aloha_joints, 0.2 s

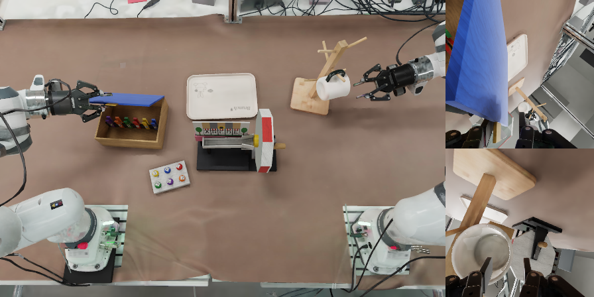R joints -4 28 -17 -115 59 84 9, 481 -465 175, -17 92 -35, -91 -29 -30, 40. L joints 24 -15 -4 -157 -75 108 6, 404 426 252, 28 -87 -41, 76 -6 65, 32. Camera -43 27 1046, 32 1 -95, 0 -100 -1
[0.417, -0.258, -0.073, -2.737, -1.313, 1.877, 0.110, 0.37, -0.071, 0.483, -0.303, -2.015, 1.024, 1.469, 0.160, 0.47]

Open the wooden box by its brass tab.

[0.398, -0.223, -0.107, -2.617, -1.282, 1.895, -0.086, 0.38, -0.071, 0.483, -0.303, -2.015, 1.024, 1.469, 0.160, 0.46]
